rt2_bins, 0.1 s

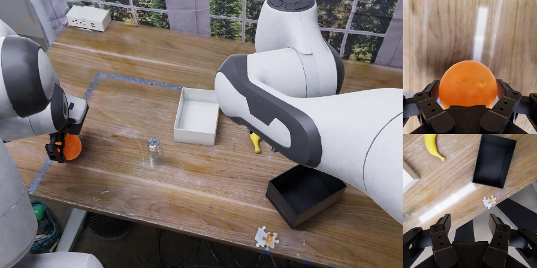R 414 -69 300, -1 -1 -100, -55 -83 1, 57. L 448 460 33, -1 0 -100, -99 -11 0, 81. Camera -115 -61 1003, 58 14 -80, 23 -97 0

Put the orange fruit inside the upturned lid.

0 128 128 128 128 128 128 84 128 128 128 128 128 128 89
